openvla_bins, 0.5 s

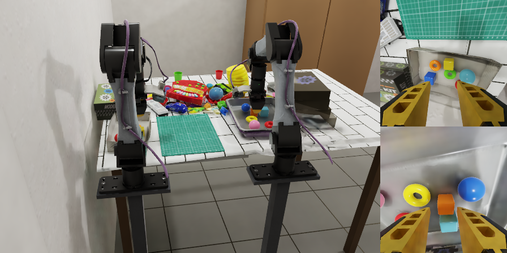R 272 -76 1319, 1 87 50, 6 -49 87, 42. L -186 -59 1146, -2 77 64, 17 63 -75, 43. Camera 603, 0 -88 -48

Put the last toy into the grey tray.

128 106 120 135 128 128 117 128 128 128 128 128 128 118
